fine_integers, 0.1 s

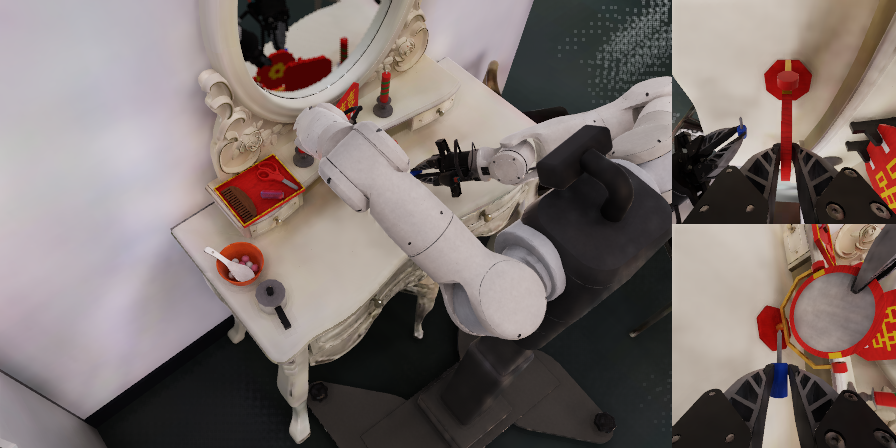R 408 -86 214, 71 42 -57, 66 -9 75, 15. L 488 11 288, 7 -59 -81, 99 14 -2, 9. Camera -124 614 1357, 41 -33 -85, -63 -77 0
40769,-8600,21413,17091,19096,12700,1512,48813,1094,28795,17115,19819,-5782,890

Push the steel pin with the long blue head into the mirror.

40779,-8603,21435,17106,19084,12701,0,48840,1455,29005,17114,19810,-5760,0
